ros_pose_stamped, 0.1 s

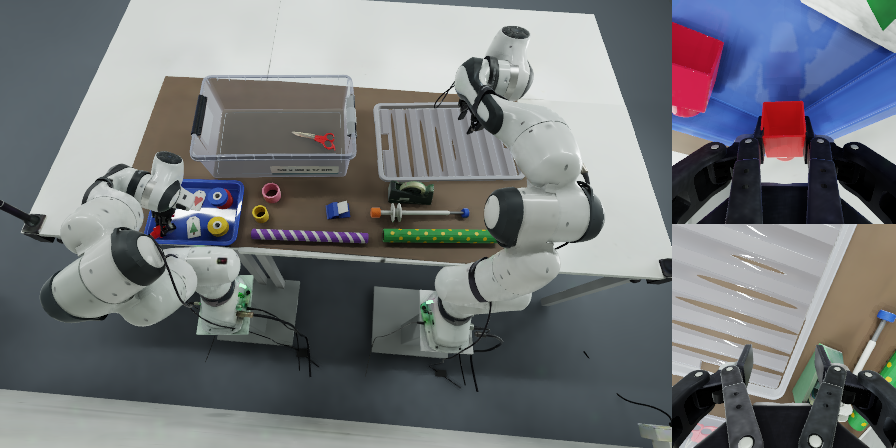R 556 -397 248, 0 1 -100, -91 -41 0, 59. L 171 639 34, -36 37 -86, -73 -69 0, 32. Camera -240 -4 1171, 39 2 -92, 7 -100 1
right_pose: {position: {x: 0.5558, y: -0.3969, z: 0.2478}, orientation: {x: -0.839, y: 0.544, z: 0.003, w: 0.003}}
right_gripper: {position: 0.0592}
left_pose: {position: {x: 0.1713, y: 0.6395, z: 0.0342}, orientation: {x: -0.885, y: 0.382, z: 0.246, w: 0.104}}
left_gripper: {position: 0.0318}

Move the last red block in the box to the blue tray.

right_pose: {position: {x: 0.5558, y: -0.3970, z: 0.2479}, orientation: {x: -0.839, y: 0.545, z: 0.003, w: 0.003}}
right_gripper: {position: 0.0589}
left_pose: {position: {x: 0.1781, y: 0.6397, z: 0.0299}, orientation: {x: -0.887, y: 0.383, z: 0.238, w: 0.103}}
left_gripper: {position: 0.0000}
